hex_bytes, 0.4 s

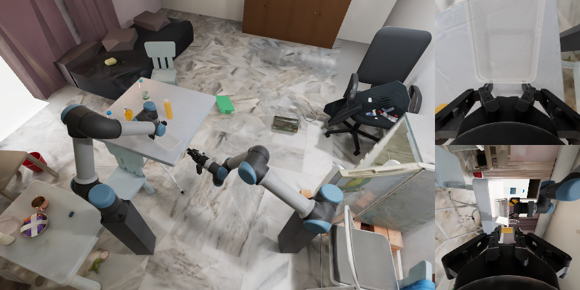R -190 1261 934, -79 1 62, 0 -100 1, 29. L -431 1273 1089, 0 100 0, -63 0 -78, 70. Camera 2066, 0 79 62, 100 0 0

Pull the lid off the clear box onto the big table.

80180381E800800800A8C8067FD7E48008008002C5
